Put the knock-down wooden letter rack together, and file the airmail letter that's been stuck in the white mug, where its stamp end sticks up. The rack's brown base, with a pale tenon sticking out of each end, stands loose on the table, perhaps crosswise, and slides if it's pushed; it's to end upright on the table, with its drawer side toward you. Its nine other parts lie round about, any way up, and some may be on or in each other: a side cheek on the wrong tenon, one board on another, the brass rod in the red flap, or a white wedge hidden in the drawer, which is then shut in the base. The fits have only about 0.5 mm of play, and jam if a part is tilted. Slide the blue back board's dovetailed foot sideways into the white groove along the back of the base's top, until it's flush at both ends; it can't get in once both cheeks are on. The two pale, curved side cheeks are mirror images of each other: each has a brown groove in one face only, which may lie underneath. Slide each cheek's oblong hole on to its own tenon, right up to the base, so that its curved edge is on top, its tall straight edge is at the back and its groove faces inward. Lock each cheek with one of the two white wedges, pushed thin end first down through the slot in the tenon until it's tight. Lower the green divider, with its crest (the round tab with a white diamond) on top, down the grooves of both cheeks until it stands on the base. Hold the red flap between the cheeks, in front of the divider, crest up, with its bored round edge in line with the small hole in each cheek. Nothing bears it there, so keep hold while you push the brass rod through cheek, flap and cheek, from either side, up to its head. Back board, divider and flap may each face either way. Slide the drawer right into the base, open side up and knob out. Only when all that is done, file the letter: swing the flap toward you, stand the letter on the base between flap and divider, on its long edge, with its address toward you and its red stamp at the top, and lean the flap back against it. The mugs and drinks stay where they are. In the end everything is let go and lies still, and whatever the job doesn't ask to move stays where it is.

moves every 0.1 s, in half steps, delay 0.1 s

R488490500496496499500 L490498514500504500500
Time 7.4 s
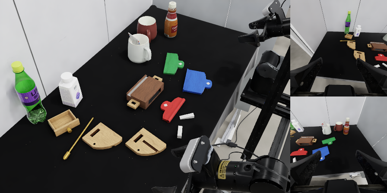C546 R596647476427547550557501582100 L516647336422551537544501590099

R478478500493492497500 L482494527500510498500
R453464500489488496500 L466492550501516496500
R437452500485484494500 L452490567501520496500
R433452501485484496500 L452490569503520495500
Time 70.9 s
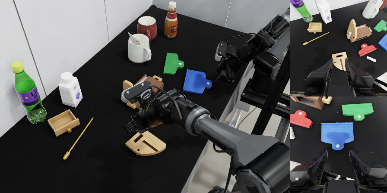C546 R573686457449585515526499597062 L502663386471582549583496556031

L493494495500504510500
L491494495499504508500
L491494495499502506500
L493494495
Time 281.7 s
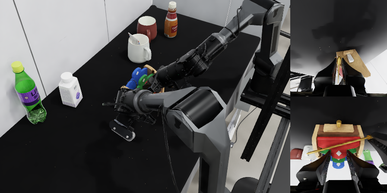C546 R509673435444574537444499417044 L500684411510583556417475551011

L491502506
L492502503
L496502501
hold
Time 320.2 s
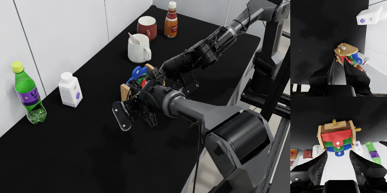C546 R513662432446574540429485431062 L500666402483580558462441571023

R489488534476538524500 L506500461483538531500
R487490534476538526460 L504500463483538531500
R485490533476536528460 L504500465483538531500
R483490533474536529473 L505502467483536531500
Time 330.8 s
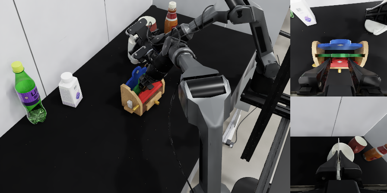C546 R496669497458544579575468558003 L506675437464588530562499579046

L499500504500498500495
L499500504500498500495
L498500502500498502495
L498500502500498502495
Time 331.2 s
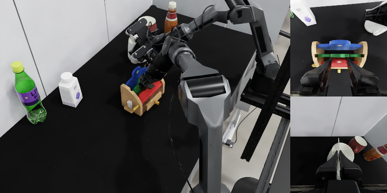C546 R496669497458544579575468558003 L506675437464589529561499579043

L498500502500498500495
L498500502500500500509
hold
hold
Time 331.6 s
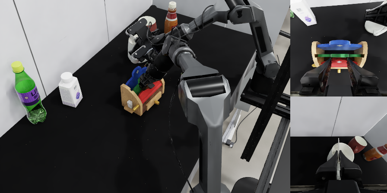C546 R496669497458544579575468558003 L506675437464589529561499579043

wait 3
L500500500
L502500500
L507496495
L514492490501500504500
L520492485506500509500
L525492480511500516500
L527494477518500523500
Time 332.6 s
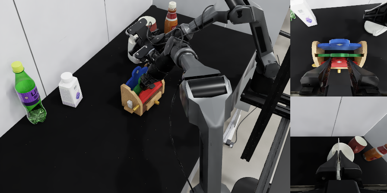C546 R496669497458544579575468558003 L507674437461587531561499579044

L527496477521500527500
L525500480521498529500
L525502480521500527500
L525504480515500520500
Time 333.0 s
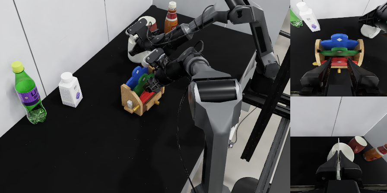C546 R496669497458544579575468558003 L510673434446573542561500579044

L523506480510500513500
L523508480505500507500
L521510482
L521512480
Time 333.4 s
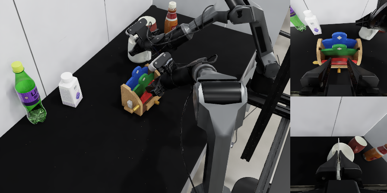C546 R496669497458544579575468558003 L511673433441567546561499579044

L523512480
L521512480
L517512483
L514510486
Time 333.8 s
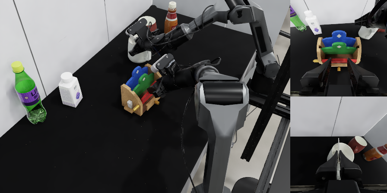C546 R496669497458544579575468558003 L513673432441566546561500579044

L512510486
L512510486
L512510486
L510508488
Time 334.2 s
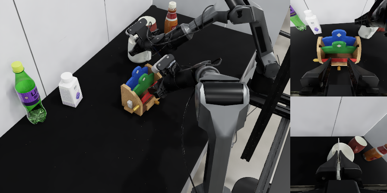C546 R496669497458544579575468558003 L513674432441567546562500579044

L507506493
L503506495
hold
hold
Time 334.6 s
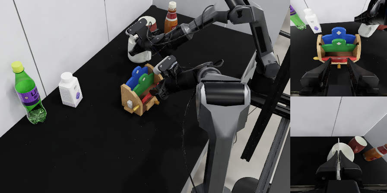C546 R496669497458544579575468558003 L514674431442567546562500579044

hold
hold
hold
hold
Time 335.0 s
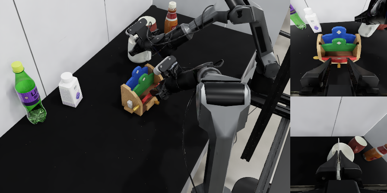C546 R496669497458544579575468558003 L515674431442567546562499579044

R500488498500500500490
R499478496
R495456493
R492436489
R491418485
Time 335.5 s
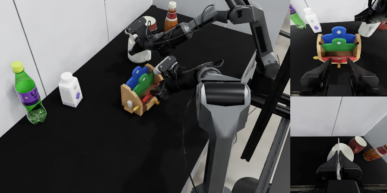C546 R496668496459546579575467558003 L515674431442567546562499579044

R491410483
R493410485
R496414487
R496420487500500500499
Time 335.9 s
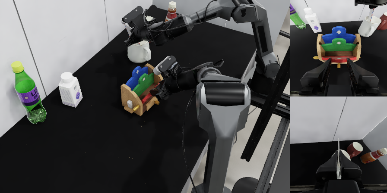C546 R492653494457545579574468559003 L515674431442567546562499579044

R493422485498500502499
R496434487493502505499
R500444488487504508499
R507462495482508511499
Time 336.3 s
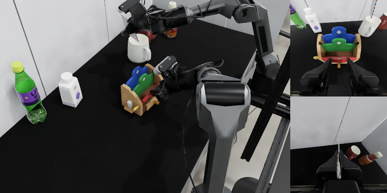C546 R490644492457546578575471559003 L515674431442567546562499579044

R510474498478510514499
R514484500473512519499
R516488499469514521499
R518494497465518524499
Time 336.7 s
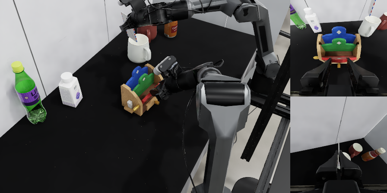C546 R491642490457553573579483559003 L515674431442567546562499579044

R519498495461518525499
R520500489459518525499
R520500487459518523499
R517502481459516523499
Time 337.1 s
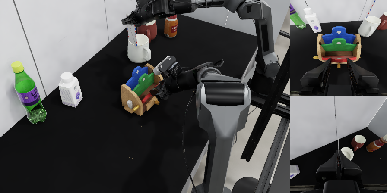C546 R494643489458563565587507549003 L515674431442567546562499579044

R517504479457516523499
R516502475457516523499
R516500471457516523499
R517498467457516523499
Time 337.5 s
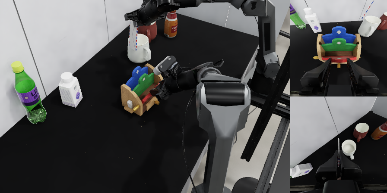C546 R497644485457572554589526537003 L515674431442567546562499579044

R517498465457516521499
R516496463457516521499
R516494461457516521499
R516492459457516519499
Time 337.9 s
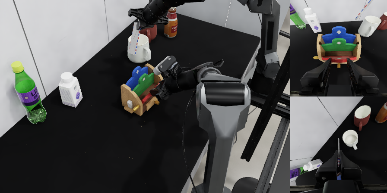C546 R500644480454579540589542519003 L515674431442567546562499579044

R515492457455516520499
R517492453454516518499
R516490451454516518499
R516488449454516516499
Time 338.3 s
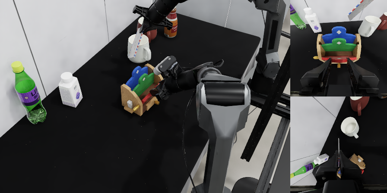C546 R503644474451583527586550502003 L515674431442567546562499579044

R518488448454514514499
R520490446454514514499
R519490444453516512499
R519492442453516510499
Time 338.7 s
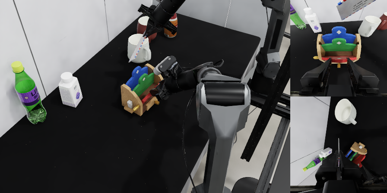C546 R506643464448585509582553479003 L515674431442567546562499579044

R521492442453516508499
R523498442452516504499
R523502442452518502499
R523512444453518498499
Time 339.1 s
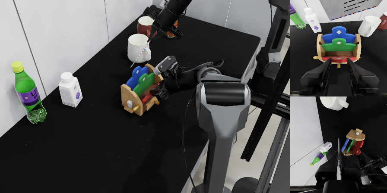C546 R510644455447585492579546459002 L515674431442567546562499579044

R525518443454516493499
R521528452462514490499
R516530463468512489499
R510522476479508493499
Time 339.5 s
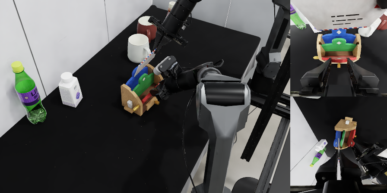C546 R514649447452585478578530445002 L515674431442567546562499579044

R506520485485506494499
R504520489487504494499
R503520491489504494499
R501522494491504493499
